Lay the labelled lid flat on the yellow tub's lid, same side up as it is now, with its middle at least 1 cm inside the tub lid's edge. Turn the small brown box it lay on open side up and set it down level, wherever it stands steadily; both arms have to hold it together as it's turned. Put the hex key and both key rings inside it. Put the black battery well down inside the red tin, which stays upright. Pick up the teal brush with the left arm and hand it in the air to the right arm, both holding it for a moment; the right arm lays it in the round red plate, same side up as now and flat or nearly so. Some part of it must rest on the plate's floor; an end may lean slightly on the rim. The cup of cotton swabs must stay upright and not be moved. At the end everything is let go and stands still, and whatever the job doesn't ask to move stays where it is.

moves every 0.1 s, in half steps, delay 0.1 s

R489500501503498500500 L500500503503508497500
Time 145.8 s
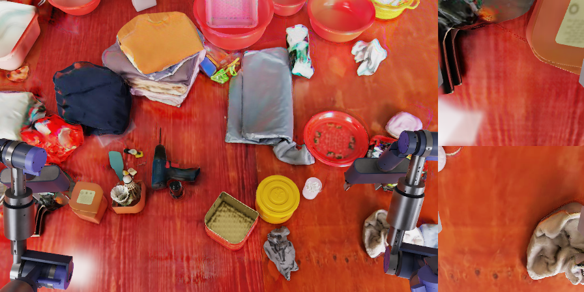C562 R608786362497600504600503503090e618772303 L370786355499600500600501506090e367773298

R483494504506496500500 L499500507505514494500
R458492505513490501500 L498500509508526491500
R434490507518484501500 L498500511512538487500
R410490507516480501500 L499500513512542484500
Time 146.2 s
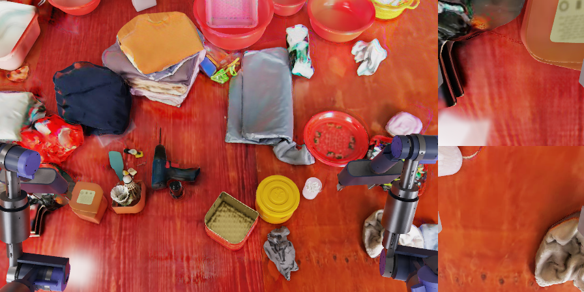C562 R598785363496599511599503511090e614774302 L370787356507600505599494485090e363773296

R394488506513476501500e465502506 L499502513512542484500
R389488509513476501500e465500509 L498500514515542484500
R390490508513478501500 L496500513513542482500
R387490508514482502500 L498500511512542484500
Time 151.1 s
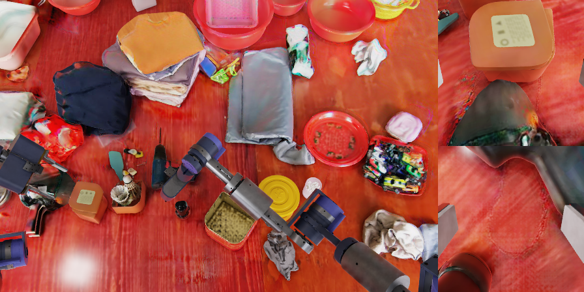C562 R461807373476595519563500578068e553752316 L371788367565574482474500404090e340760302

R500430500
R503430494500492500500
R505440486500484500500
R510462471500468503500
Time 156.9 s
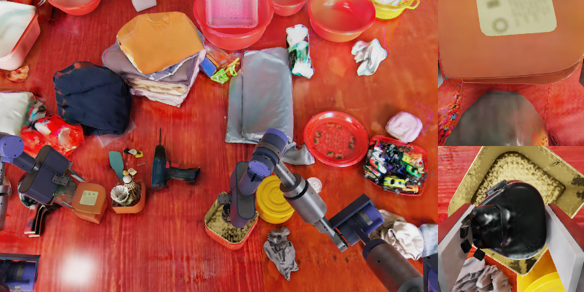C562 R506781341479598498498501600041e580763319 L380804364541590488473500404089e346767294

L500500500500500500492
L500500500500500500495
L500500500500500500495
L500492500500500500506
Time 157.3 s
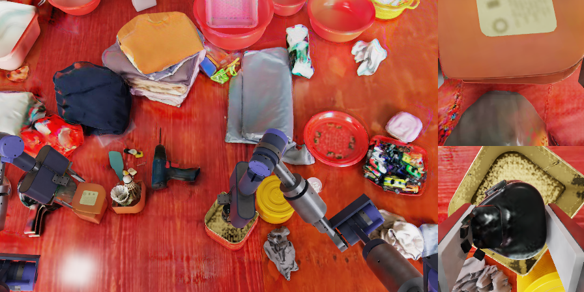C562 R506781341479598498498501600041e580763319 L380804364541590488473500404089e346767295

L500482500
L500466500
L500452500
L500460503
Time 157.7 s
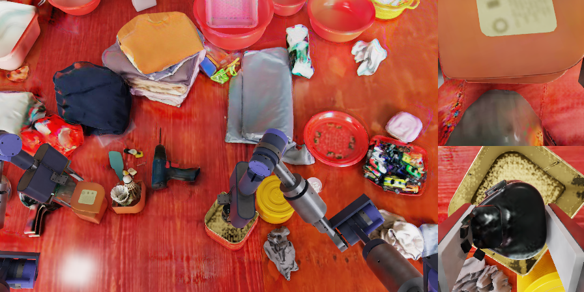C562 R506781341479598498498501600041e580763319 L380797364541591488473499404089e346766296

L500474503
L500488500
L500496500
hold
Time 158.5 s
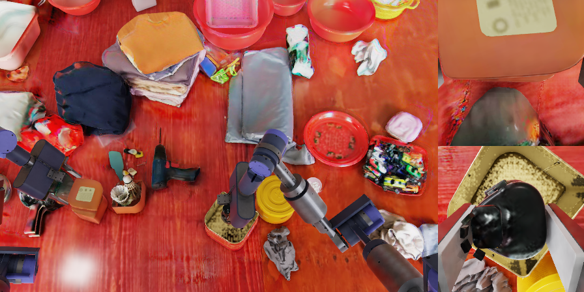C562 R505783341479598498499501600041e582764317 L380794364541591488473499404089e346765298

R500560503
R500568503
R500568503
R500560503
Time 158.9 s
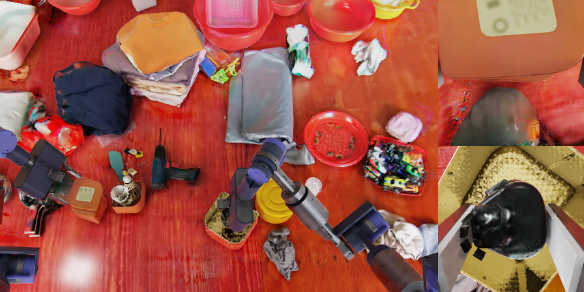C562 R505796342479598498499501600041e586768313 L380794364541591488473499404089e346765298

R499552501
R500538500
R501530499
R500524500
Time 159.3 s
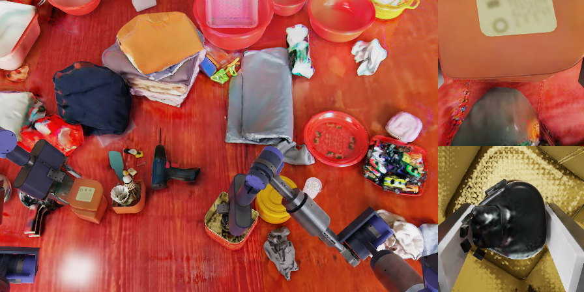C562 R505805342479598498499501600041e589771310 L380794364541591488473500404089e346765298

R500520500
R500512500500500500516
R500504500500500500516
R501500501500500500506
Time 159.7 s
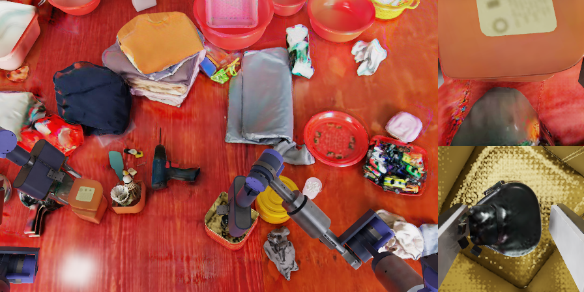C562 R505807342479598498499501600057e590771309 L380794364541591488473500404089e346765298

hold
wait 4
L500492500
L500484500
L501468501
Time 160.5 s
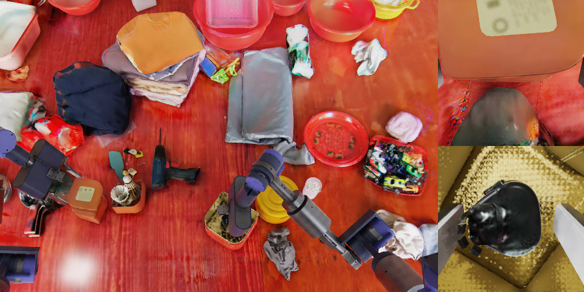C562 R505807342479598498499501600057e590771309 L380793364541591488473499404089e346765299

L503456500
R499486499 L520460499500496500500
R500472500 L535470500500494500500
R500440500 L559484497501492499500
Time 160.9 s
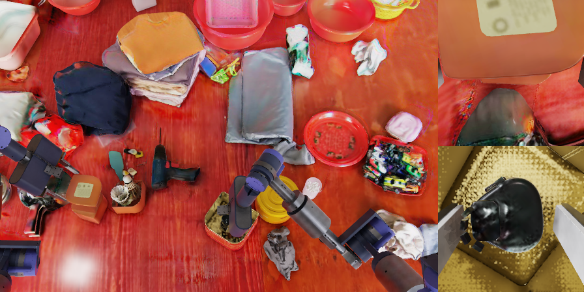C562 R505806342479598498499501600057e589771310 L382785364541591489476499403089e348764302

R499412499 L576494496501490499500
R481412494505500510500 L596498496500486500500
R468422487505502518500 L607500495500484500500
R444448473509506532500 L612500493501484499500
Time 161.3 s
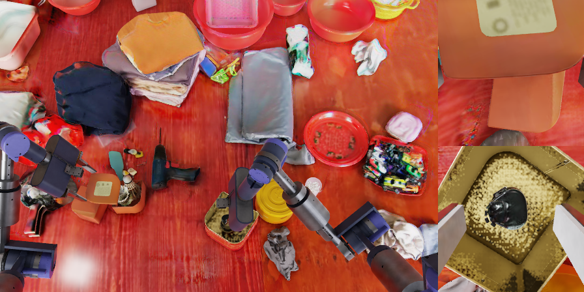C562 R502788341473596501500499600057e585769311 L402784363542591494487499401089e360768303

R420468460512508546500 L612500493500482500500
R408480443512508555500e523562383 L612500493500482500500
R401482437514510559500e533564357 L612500493501480499500
R411502422507508552509 L612500493501478499500
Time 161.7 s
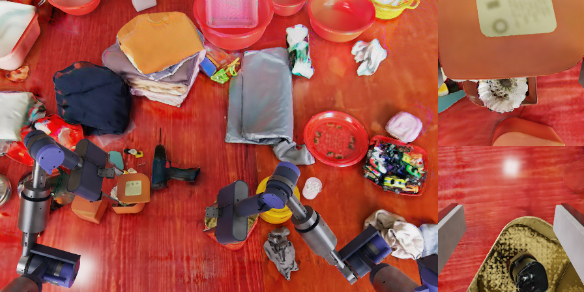C562 R483781331439578513509490599057e589777292 L426784362543591500502499400089e376772302

R428520410498504544509 L612500493501480501500
R453542406493502537516 L610500492500480500500
R471560404490504534513 L613498492500478500500
R491574427495512523506 L612500493500476500500
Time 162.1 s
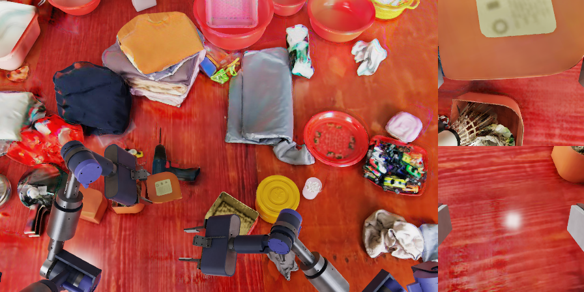C562 R471788312418556514514497599080e601784264 L449783360541591507519499402089e391773299

R505580447502520515500 L612500493500478500500
R514580470501514514500 L610500492500478500500
R520582481495506514500 L613498492501478499500e547490499
R517560494498504511500e548492489 L613498492501478499500e537486510
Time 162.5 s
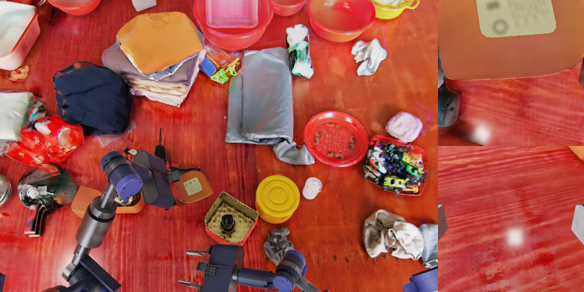C562 R472804306414546522524499597082e614782246 L473783359540591515537499407089e406772297

R511540494499502507500e528494493 L609500494501478501500
R506518497 L610500495501480501500
R503504500 L612500493500482500500e546474520
L606502494500486500500e533470532
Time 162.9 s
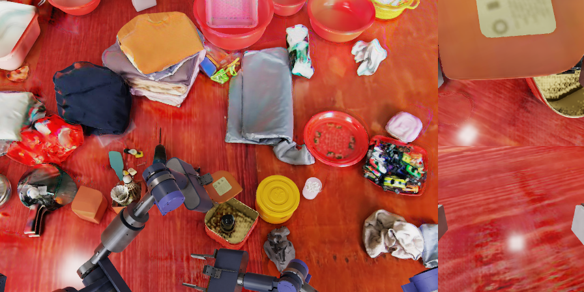C562 R474809304413544522525501597082e620782245 L496784357537591521552499414089e417768297

L598504497501490501500
L596506496503492500500
L595506494501494499500e537464528
L592508494e527458541
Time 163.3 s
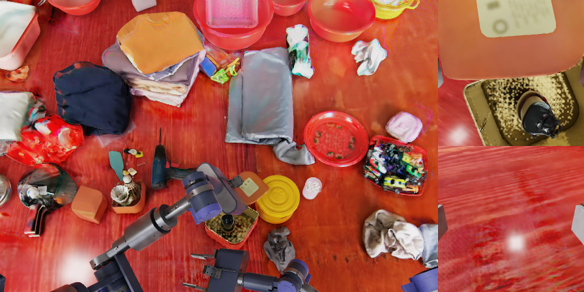C562 R474809304413544522525501597082e620782245 L517785356535591524557499418089e426762301

L586510497
L573508497
L561506496e525462529
L541504497e506466538
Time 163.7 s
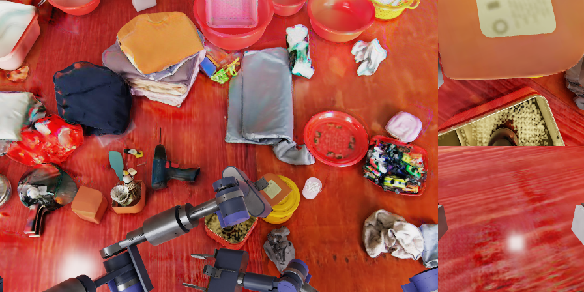C562 R474809304413544522525501597082e620782245 L533788355535591524558499418089e432755306

L523500502
L510500501
Le499492510
Le496494510
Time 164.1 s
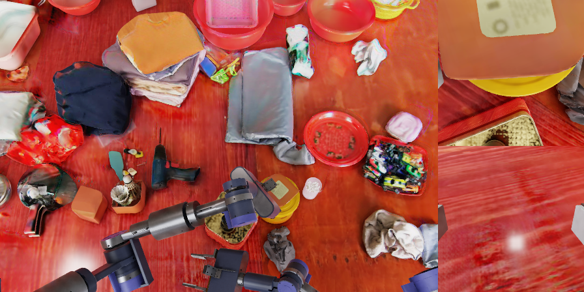C562 R474809304413544522525501597082e620782245 L535788355535591524557500418089e432752310

hold
hold
hold
L503508503500500500490
L506518503
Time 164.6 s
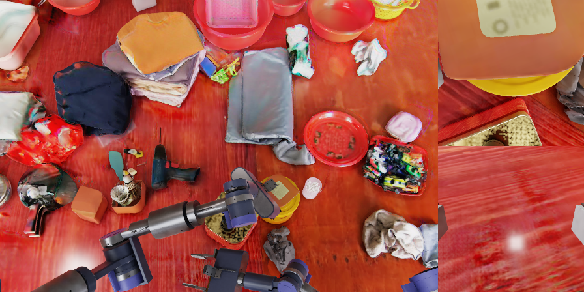C562 R474809304413544522525501597082e620782245 L536788355535591524557500418089e431751312

L504520501e484486526
L501518501e480482536
L497514506
L499510501
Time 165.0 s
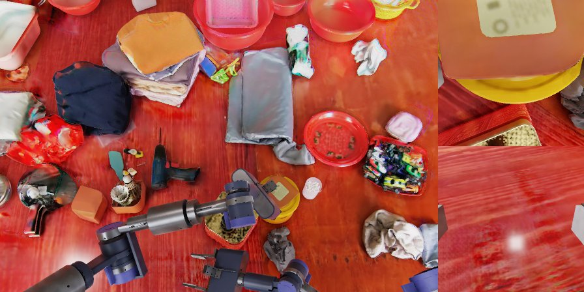C562 R474809304413544522525501597082e620782245 L536792356535591524558500418089e429749315

L500506500500502500514e492488517
Le494486519
hold
hold
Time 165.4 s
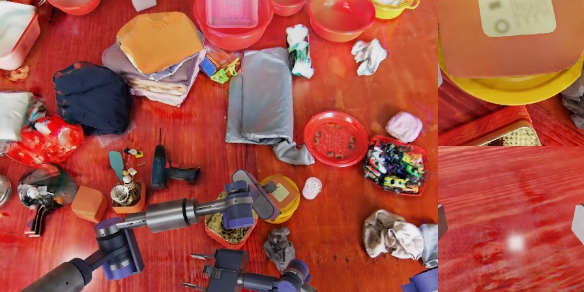C562 R474809304413544522525501597082e620782245 L536793356535591524557500418090e428748317

hold
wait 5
L491494492
L481488485
L465482487e466496526
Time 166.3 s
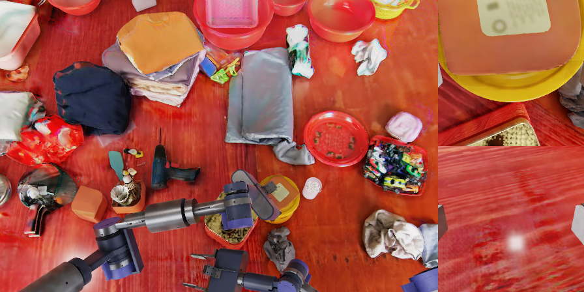C562 R474809304413544522525501597082e620782245 L535792354535591524557499418090e425749319

L454478488499502501500e454492536
L428480508500510500500
L410482521501516499500
L392486526499520499500
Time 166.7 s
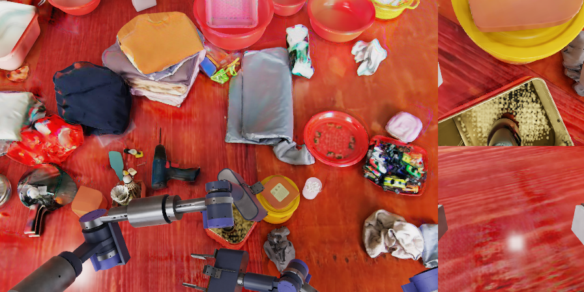C562 R474809304413544522525501597082e620782245 L521787355537590522551500414090e412750324

L385486525499524499500
L381492524500528497500
L381496521498534496500
L379502517498536496500
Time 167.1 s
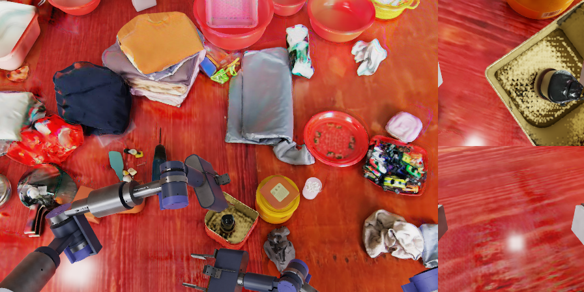C562 R474809304413544522525501597082e620782245 L496785359543590512529498404090e388751327

L379502514498538496500
L379504511497540494500
L379504514497540494500e403494482
L379504514498540496500e417492481
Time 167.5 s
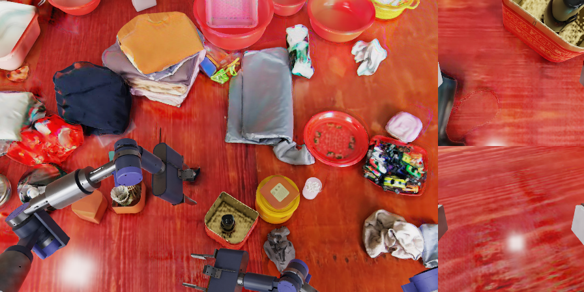C562 R474809304413544522525501597082e620782245 L471785362548588497498497400090e365750326

L379504511497538497500
L379504511496538496500
L380502513497540494500
L380502513498540496500
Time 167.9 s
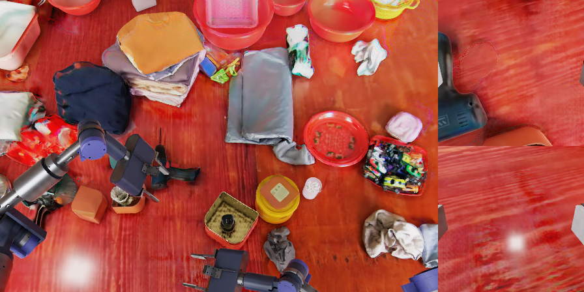C562 R474809304413544522525501597082e620782245 L446786364547586480467496406090e350746324

L380502513498540496500e463482496
L382500511498540496500e472484498
L383502510497538494500
L380504513498538496500
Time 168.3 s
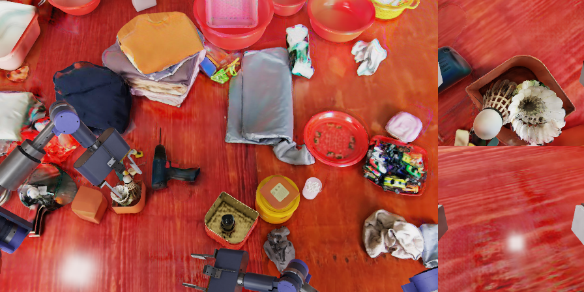C562 R474809304413544522525501597082e620782245 L421787366542584466439497421090e342741324

L380506513498538496500
L384510511498538496491
L383514513497536497491
L400514512499530499491e502486513
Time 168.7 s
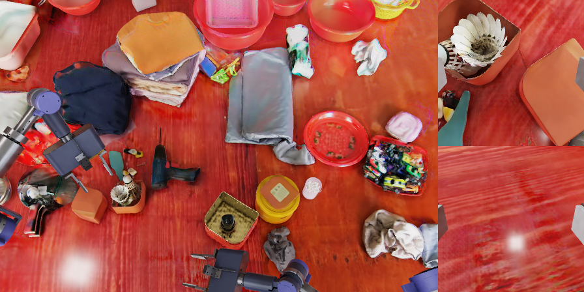C562 R474809304413544522525501597082e620782245 L396789369533582453418500442082e339736326

L416516510499524499493e505492510
L444512505499516499500
L465506503500510500500
L485502502
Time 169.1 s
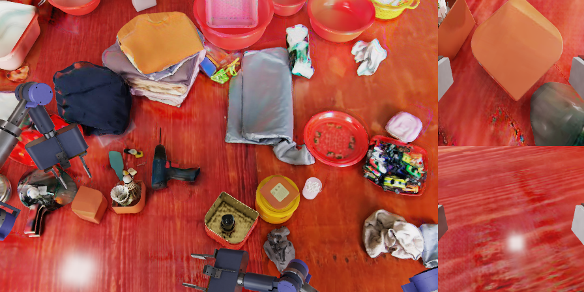C562 R474809304413544522525501597082e620782245 L383792370527582449411500454076e339734327

L494502500
hold
hold
L500510500
L500522500501498501500
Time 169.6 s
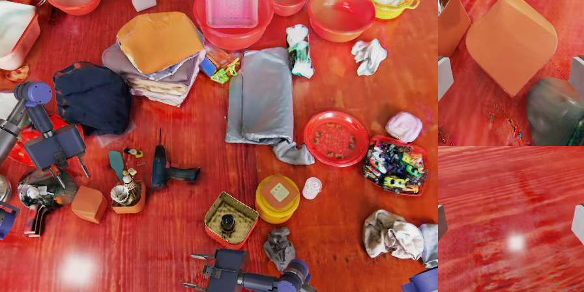C562 R474809304413544522525501597082e620782245 L382792370526582449411500454076e338734327

L499546499507496504500
L496566499512496505500
L496562496507498504500
L498552496504498504500
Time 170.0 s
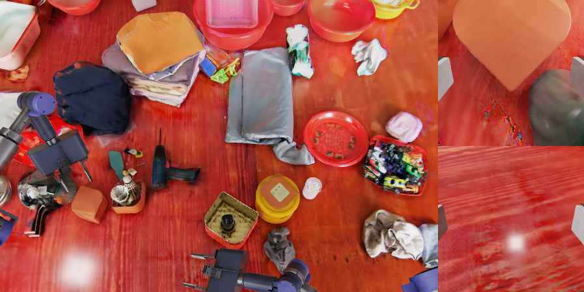C562 R474809304413544522525501597082e620782245 L382802370526585454412500452076e337737324

L500540497
L500532494
L501526496
L501524496
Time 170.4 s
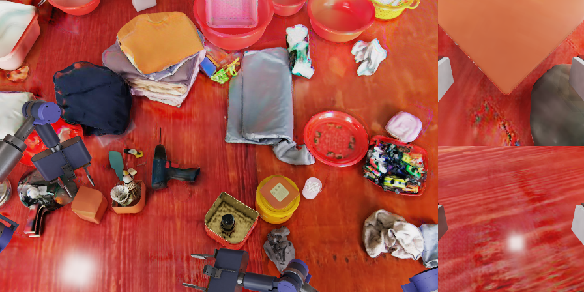C562 R474809304413544522525501597082e620782245 L381810370525586456413500451076e337739322

L501512499
hold
hold
hold
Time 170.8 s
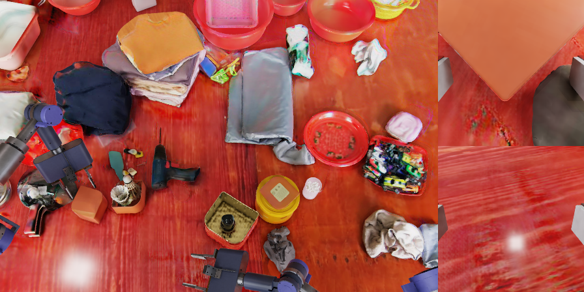C562 R474809304413544522525501597082e620782245 L382812369525586456413500451076e337740321

L504502496500502500500
L510502492
L508500485500504500500
L506500481
L504500474
L503500467500498500500
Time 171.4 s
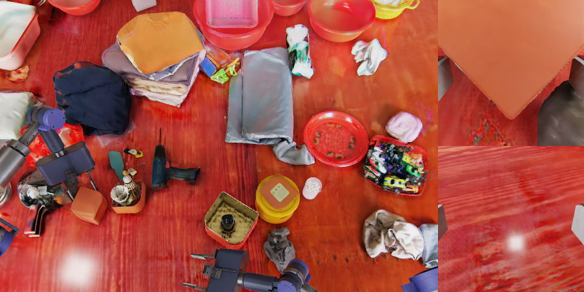C562 R474809304413544522525501597082e620782245 L384812365523587456412500453076e336742319

L505502464500494500500
L507502463499494499500
L513502455497490497500
L519502447494486497500
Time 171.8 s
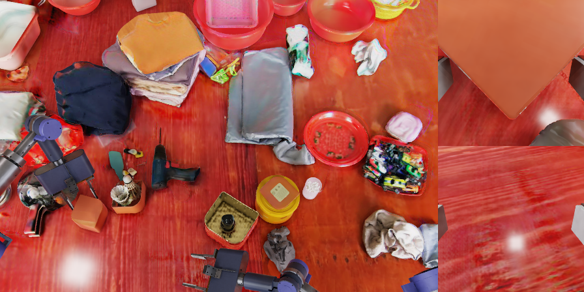C562 R474809304413544522525501597082e620782245 L386812357526586456414500448076e331744312

L527502441491484495500
L533502440490480493500
L537502442488478489500
L540502444487476488500e490530445
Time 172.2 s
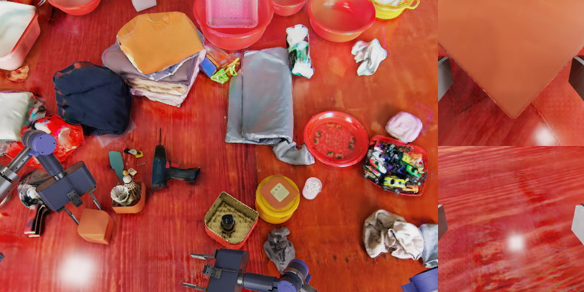C562 R474809304413544522525501597082e620782245 L391813347535582455421500438076e327747304

L543502447485474487500e493532442
L548502447487474485500
L549502450487472485500
L550502451485472484500
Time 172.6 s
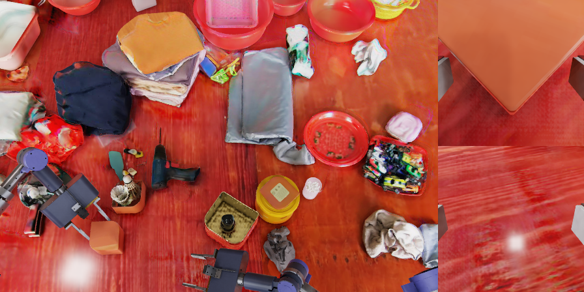C562 R474809304413544522525501597082e620782245 L402813335554572456437500422076e324754290

L552502455486472482500
L553502456488472481500
L555502458489474482500
L556502459489476482500e516532423
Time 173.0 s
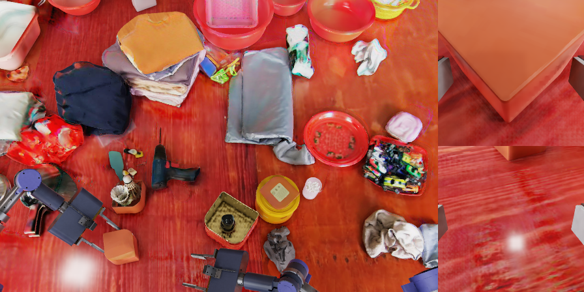C562 R474809304413544522525501597082e620782245 L413813326571560464454500411076e324759275

L559502462492478482500e525534425
L561502463494480483500
L559502467494484486500
L562502470495486487500
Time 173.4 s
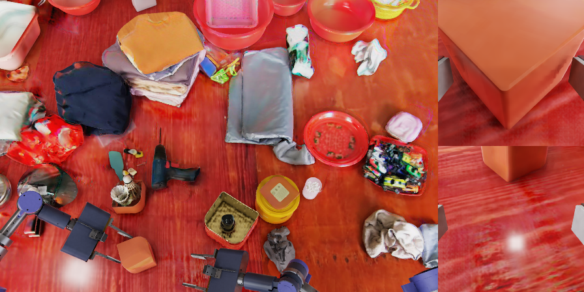C562 R474809304413544522525501597082e620782245 L426813319583549472468500405076e328764262

L564500474498490490500
L564500474498492493500
L560500479498494496500e537524474
L553502481e537522480
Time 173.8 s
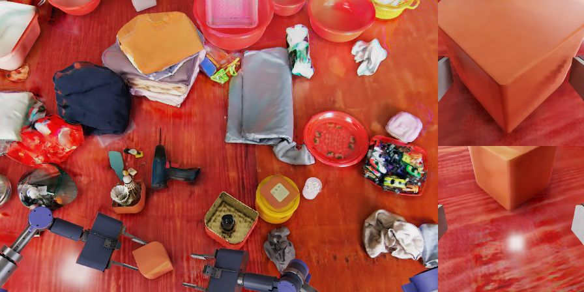C562 R474809304413544522525501597082e620782245 L439813314587544477474500403076e333768255

L538500488
L522500493
L511500497
L504500498
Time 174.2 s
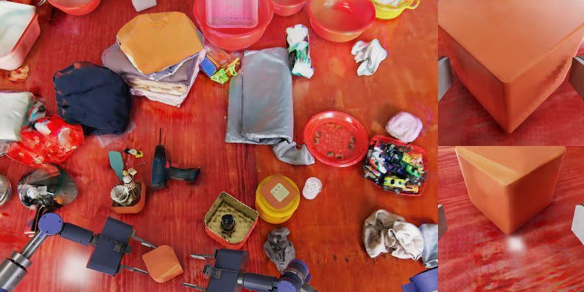C562 R474809304413544522525501597082e620782246 L445813312587544477474500403076e337770253

hold
hold
R486502503
R473504505
R462506509500502500500
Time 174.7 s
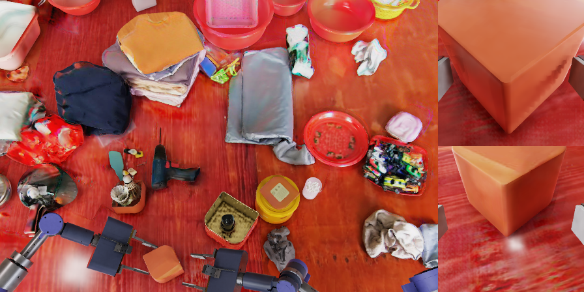C562 R472810305413544522525501597082e618782246 L445813312587544477474500403076e337770253

R457508509
R464506507
R476506505
R489504503500502500495 L500500500500500500495
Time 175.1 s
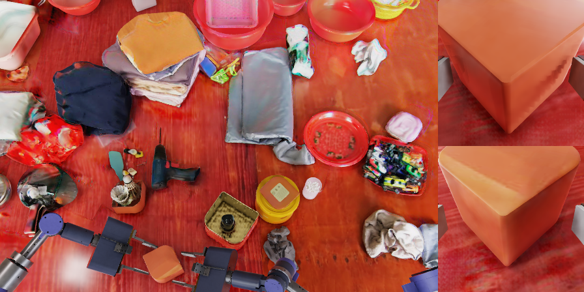C562 R465812307413544523526501597082e611783246 L445813312587544477474500403076e337770253

R496502502500502500495 L500500500500500500495
R499500499500500500490 L500500500500500500490
R500498500500500500490 L500498500500500500490
R500500500500500500490 L500498500500500500490
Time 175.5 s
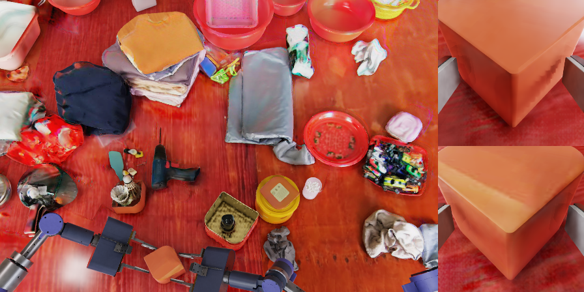C562 R464812307413544524526500596073e610783246 L445813312587544477474500403066e337770253

R500500500500500500495 L500500500500500500495
R500500500500500500490 L500500500500500500490
R500500500500500500495 L500500500500500500495
R500500500500500500495 L500500500500500500495
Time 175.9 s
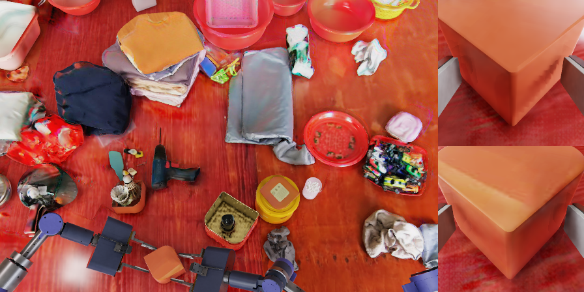C562 R464812307413544524526500596071e610783246 L445813313587544477474500403065e337770253

R500488500500500500495 L500490500500500500495
R500480500499500501505 L500480500499500499505
R499460501500498503500 L501460501498500496500
R500446503502498504500 L502446504
